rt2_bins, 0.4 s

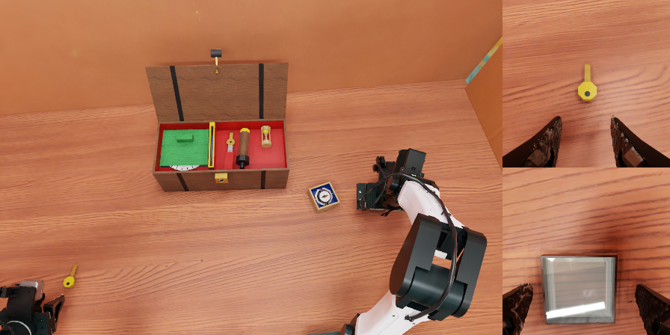R 354 -402 23, 27 -4 -96, -13 -99 0, 88. L 163 442 66, 64 -11 -76, -17 -99 0, 48. Camera 62 -36 909, 43 -3 -90, -9 -100 -1

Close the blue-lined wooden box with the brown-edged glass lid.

0 128 128 128 128 128 127 32 128 128 128 128 128 128 127
